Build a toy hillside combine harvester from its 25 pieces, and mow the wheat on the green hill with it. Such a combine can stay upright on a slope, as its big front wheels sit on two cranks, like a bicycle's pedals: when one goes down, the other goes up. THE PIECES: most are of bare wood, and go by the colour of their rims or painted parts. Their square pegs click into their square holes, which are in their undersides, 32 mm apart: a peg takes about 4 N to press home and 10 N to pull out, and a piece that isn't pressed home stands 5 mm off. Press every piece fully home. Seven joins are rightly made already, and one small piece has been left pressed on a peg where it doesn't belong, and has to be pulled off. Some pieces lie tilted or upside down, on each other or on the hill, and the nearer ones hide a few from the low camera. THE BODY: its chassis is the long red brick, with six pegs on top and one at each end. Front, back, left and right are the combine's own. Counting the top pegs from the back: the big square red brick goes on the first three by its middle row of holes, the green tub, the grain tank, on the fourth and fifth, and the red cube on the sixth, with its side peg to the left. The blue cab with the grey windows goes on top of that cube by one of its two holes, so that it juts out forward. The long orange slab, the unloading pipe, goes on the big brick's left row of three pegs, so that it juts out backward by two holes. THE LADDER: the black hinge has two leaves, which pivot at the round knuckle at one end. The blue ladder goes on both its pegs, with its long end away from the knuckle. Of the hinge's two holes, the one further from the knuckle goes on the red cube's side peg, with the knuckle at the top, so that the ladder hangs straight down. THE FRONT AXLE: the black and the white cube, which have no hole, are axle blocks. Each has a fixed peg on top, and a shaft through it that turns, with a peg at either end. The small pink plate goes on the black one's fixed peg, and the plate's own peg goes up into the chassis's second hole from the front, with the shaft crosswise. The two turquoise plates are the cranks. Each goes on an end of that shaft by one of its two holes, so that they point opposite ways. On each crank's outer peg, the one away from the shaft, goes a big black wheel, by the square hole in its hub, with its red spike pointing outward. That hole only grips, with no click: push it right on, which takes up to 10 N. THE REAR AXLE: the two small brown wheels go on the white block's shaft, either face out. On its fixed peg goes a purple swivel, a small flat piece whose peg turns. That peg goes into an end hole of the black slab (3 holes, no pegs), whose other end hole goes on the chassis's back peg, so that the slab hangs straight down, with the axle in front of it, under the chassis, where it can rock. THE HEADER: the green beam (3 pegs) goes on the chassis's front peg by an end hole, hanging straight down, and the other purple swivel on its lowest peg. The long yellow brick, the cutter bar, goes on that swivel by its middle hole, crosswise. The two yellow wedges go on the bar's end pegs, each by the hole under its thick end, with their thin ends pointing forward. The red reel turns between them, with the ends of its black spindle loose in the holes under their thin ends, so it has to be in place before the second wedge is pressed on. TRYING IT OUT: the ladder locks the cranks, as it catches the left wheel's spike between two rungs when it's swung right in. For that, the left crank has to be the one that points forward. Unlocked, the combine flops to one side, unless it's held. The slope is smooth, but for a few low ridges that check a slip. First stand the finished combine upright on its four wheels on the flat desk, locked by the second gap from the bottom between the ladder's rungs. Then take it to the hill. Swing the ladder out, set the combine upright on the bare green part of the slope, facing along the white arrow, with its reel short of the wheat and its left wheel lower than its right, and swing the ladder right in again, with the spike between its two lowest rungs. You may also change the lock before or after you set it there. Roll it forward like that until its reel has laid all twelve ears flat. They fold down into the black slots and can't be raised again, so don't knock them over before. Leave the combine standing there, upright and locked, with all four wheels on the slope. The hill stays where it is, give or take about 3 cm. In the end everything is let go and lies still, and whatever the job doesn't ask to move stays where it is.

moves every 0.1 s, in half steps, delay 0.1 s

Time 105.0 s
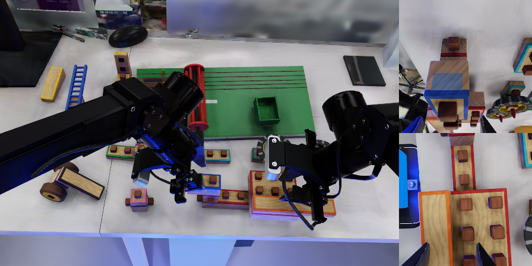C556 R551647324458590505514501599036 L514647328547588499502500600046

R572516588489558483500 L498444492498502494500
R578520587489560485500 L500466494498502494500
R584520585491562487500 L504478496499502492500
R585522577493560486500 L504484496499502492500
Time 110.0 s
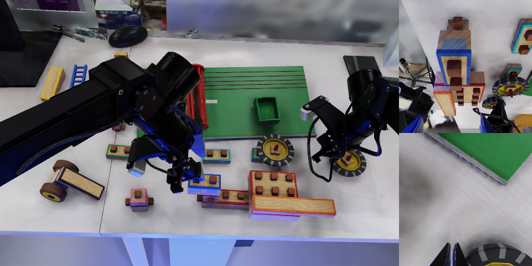C556 R583665354488598515580501559006 L513638327550587497503501600046

R543462489500502500520
R533474488500502500512
R525476490
R520476495
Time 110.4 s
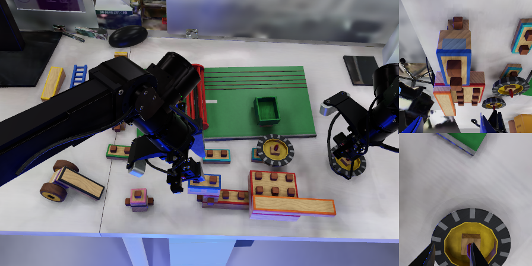C556 R591659353489598515582500557029 L513638327550587497503501600046

R512482495
R510484495502500502505
R510484495502500502505
R512484495
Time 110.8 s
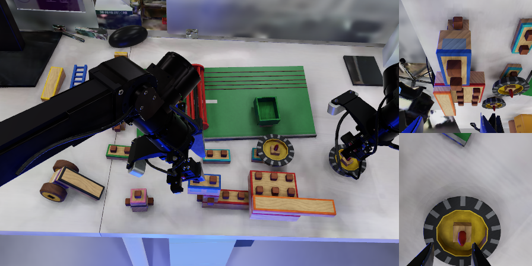C556 R595658352489598516582500557032 L513638327550587497503501600046

R510484497
R510482497
R506484498
R502488498
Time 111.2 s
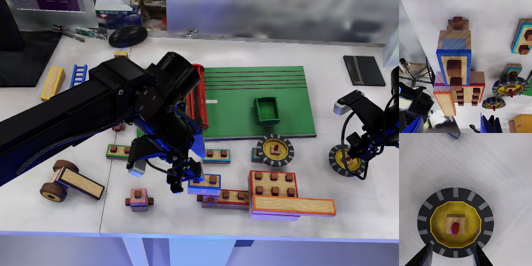C556 R597657351490598515582500557033 L513638327550587497503501600046

R496488500
R496488500
R496488500
R496490500
R498492500
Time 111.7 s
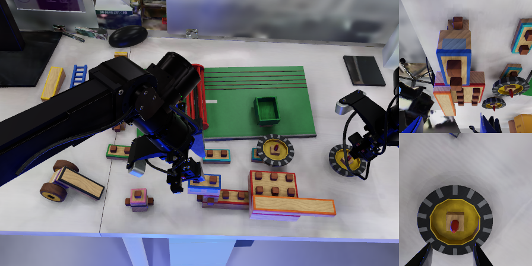C556 R597656351489598516582500557033 L513638327550587497503501600046

R498496500
hold
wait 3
R500510500500504500500
R498520502
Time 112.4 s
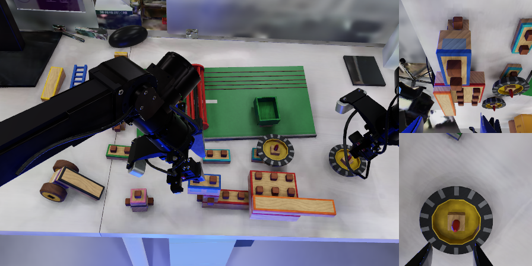C556 R597656351489598516582500557033 L513638327550587497503501600046

R498534504500506500500
R498538504
R498538504
R500528504500504500500
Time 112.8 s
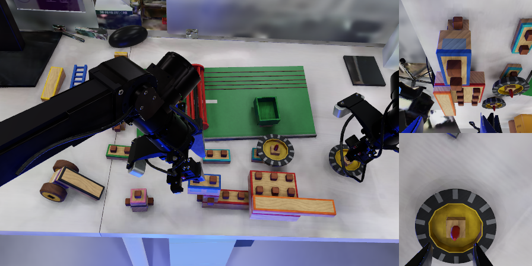C556 R597660351489598517583500555033 L513638327550587497503501600046

R500524504
R500524502
R498526502
R498526502
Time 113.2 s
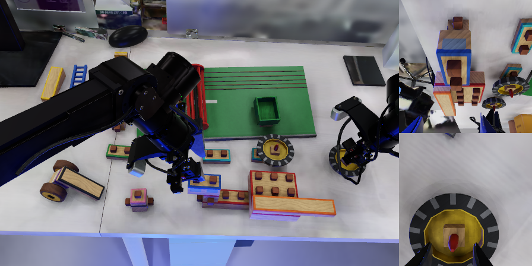C556 R597663352489598518584500554033 L513638327550587497503501600046

R498520502
R500522500
R500524502
R500520502
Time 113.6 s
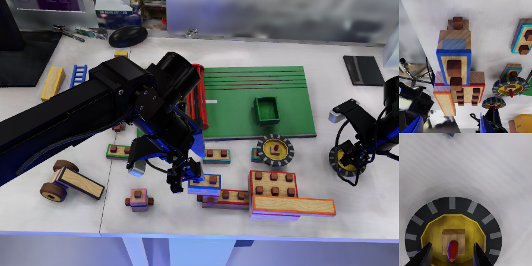C556 R597665352489598518584500554033 L513638327550587497503501600046

R500514500
R500510500
R500510498498502500466
R500510498498502500466
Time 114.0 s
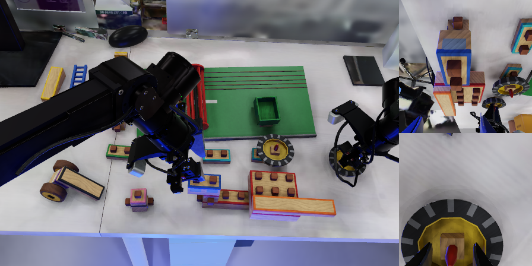C556 R597666352489598518584500554026 L513638327550587497503501600046

R498510500498500500480
R500510500498500500481
R500508500498500500481
R500508500
R500508500
R500508500
R500508500
R500508500
R500508500
R500508500
R500508500
R500498500 L484500507500496500500
R500488498 L471498516500492500500
R492474501498502500490 L448498527500484500500
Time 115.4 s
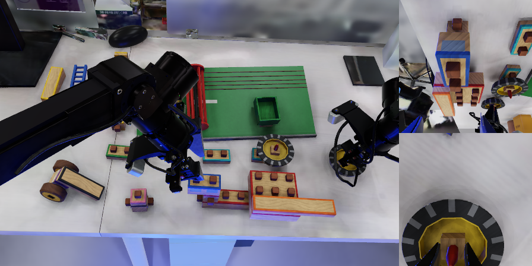C556 R597666352489598517584500554020 L512638328550587498502501600046

R482462503498504498490 L436498530502482500500
R478458505 L434498530502482500500
R464460508498508498490 L434498528502482500500
R455458511498514498490 L432500526502480500500
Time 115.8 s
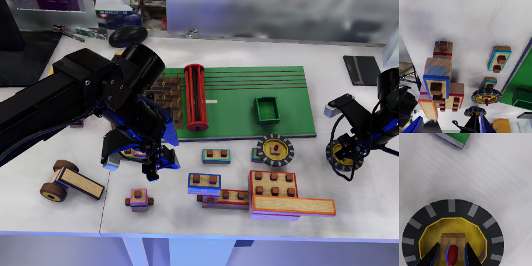C556 R593661353489598516585501553019 L500638334549587504490501599046

R447458513498514498490 L431500524502480498500
R440462510496516498490 L449498519502486498500
R438466508496518498490 L465498512502490498500
R436470506496518498490 L472500508500494500500
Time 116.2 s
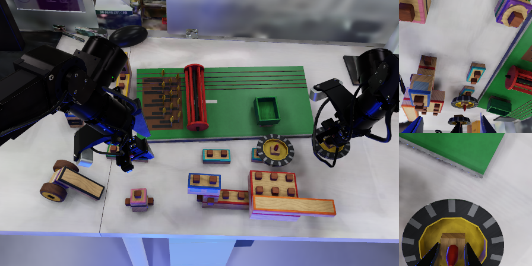C556 R582654356491598516589501546019 L488638339549587510478501597046

R434470502496518498490 L484500503
R436470500498518498490 L492500501
R436470498498518498490
R434476496498520498490
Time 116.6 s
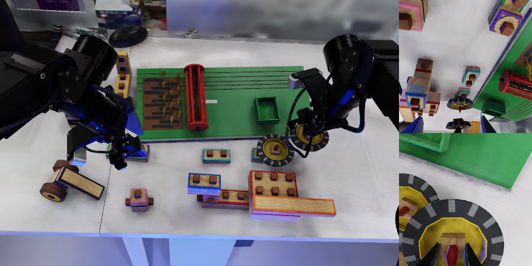C556 R568648357492598516593501538019 L485638340548587511476501597046

R432482494498520498490
R435488494500518496490
R435496494500518498490
R434502494502520498490
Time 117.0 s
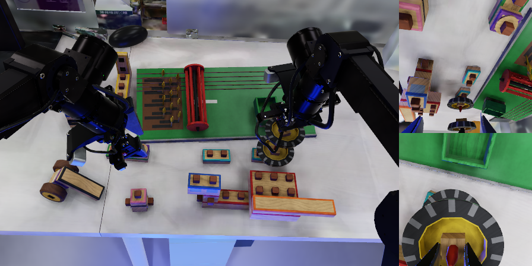C556 R554646357494599516596501529019 L485638339549587511476501597046

R432506494502520498490
R432508494504518498490
R432508494504518500490
R434508494506518500490
